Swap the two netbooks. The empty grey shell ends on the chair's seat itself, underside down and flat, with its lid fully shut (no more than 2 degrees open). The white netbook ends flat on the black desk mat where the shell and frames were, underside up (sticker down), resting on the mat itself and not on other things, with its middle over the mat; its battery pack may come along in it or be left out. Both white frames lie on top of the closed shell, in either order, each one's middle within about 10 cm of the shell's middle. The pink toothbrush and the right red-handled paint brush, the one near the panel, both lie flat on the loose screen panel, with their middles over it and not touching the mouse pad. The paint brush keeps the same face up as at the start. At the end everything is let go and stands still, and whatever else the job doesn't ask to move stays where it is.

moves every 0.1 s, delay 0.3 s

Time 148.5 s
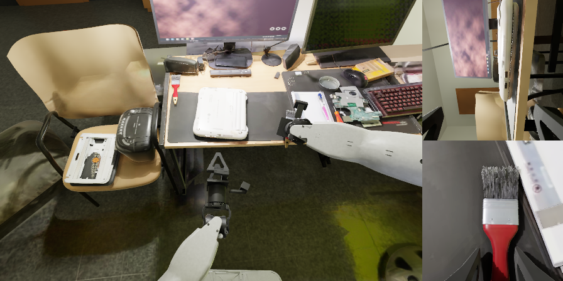C557 R577670376518575564595503470034e642589274 L505660335504496600495600505089e447648188 E500558

R501503499499500500467
R501502499500501500480
R500503499500501500484
R500503499500500500484
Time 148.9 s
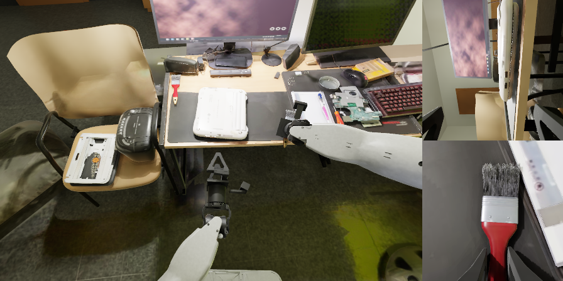C557 R577672375518576563595502470018e641590273 L505660335504496600495600505089e447648188 E500558

R500502499499500500484
R500496499
R500490500
R501480500
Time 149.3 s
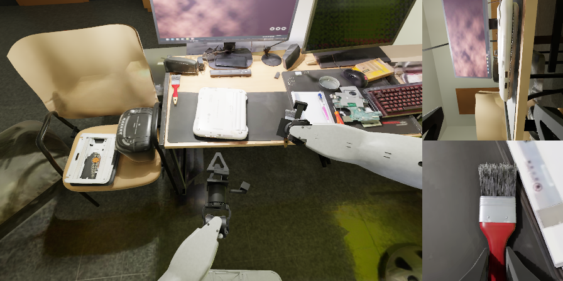C557 R577672375518576563595502470017e642590273 L505660335504496600495600505089e447648188 E500558

R500473501
R501472504
R501475506
R500486503
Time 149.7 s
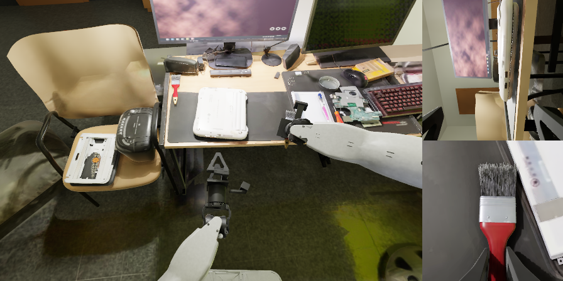C557 R577669373519578560595501469017e642589273 L505660335504496600495600505089e447648188 E500558

R501492503
R501496503
R501497502
R501497502
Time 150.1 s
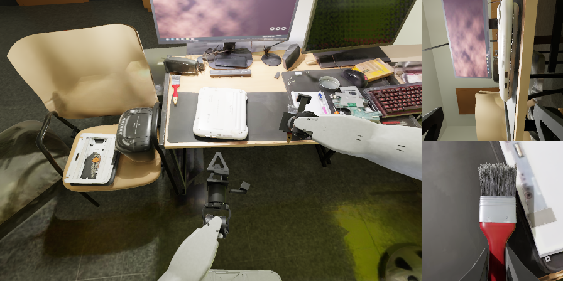C557 R577663374518577561595501470017e644585274 L505660335504496600495600505089e447648188 E500558

R501497502
R500498502
hold
hold
hold
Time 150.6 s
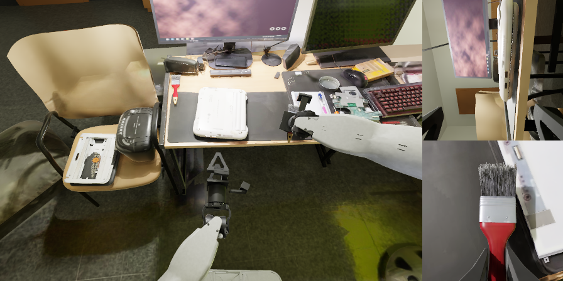C557 R577662375519577561595502469017e644585274 L505660335504496600495600505089e447648188 E500558

hold
R507500506501498500490
R514500511500495500490
R527499521500492499490
R540498529501491499490
R546497532501490499490e511498488
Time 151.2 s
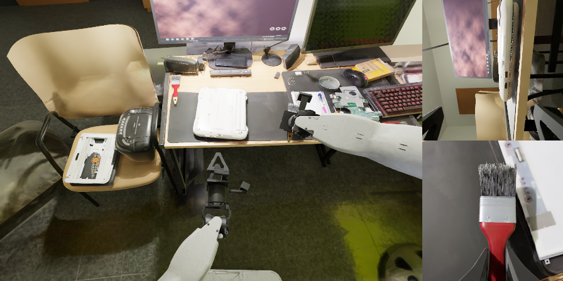C557 R577662375515577562596503473017e645584273 L505660335504496600495600505089e447648188 E500558

R546497531500490499490e509501489
R543500529500491499490
R541508523499491498490
R531511518499493499490
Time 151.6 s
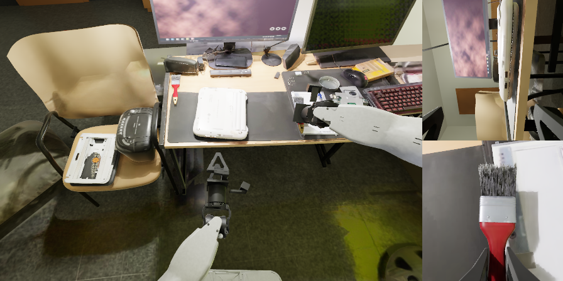C557 R591657389505575566599503489017e648581271 L505660335504496600495600505089e447648188 E500558

R522510516500495499490
R510514510e494513500
R501520504e492517500
R497523497
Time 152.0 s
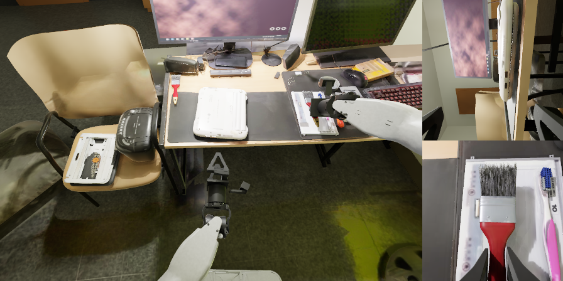C557 R605663395500576565600502499017e649581270 L505660335504496600495600505089e447648188 E500558

R496523492
R499512496
R499505499
hold
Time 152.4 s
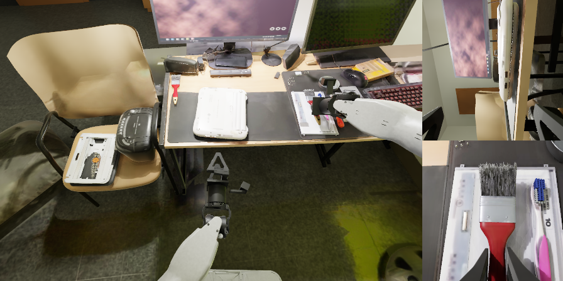C557 R605668396499576564600501500017e647584270 L505660335504496600495600505089e447648188 E500558

R501502500
R501502500
R501502500
R500502500
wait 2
